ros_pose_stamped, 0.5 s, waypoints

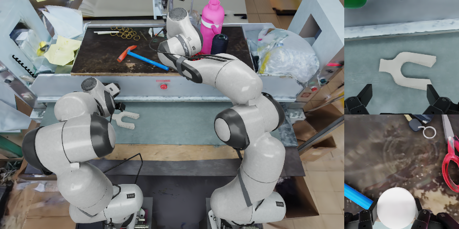R 701 5 406, 29 2 -96, 4 -100 -1, 59. L 529 359 193, 24 -3 -97, -8 -100 1, 88. Camera -108 -1 1203, 51 2 -86, 1 -100 -2
right_pose: {position: {x: 0.7010, y: 0.0054, z: 0.4058}, orientation: {x: -0.989, y: -0.017, z: -0.145, w: 0.008}}
right_gripper: {position: 0.0594}
left_pose: {position: {x: 0.5287, y: 0.3587, z: 0.1928}, orientation: {x: 0.992, y: -0.040, z: 0.123, w: 0.010}}
left_gripper: {position: 0.0884}

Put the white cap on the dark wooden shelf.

right_pose: {position: {x: 0.7444, y: 0.0108, z: 0.3864}, orientation: {x: -0.988, y: 0.001, z: -0.156, w: 0.000}}
right_gripper: {position: 0.0200}
left_pose: {position: {x: 0.5323, y: 0.3803, z: 0.1359}, orientation: {x: 0.987, y: -0.082, z: 0.136, w: 0.013}}
left_gripper: {position: 0.0881}
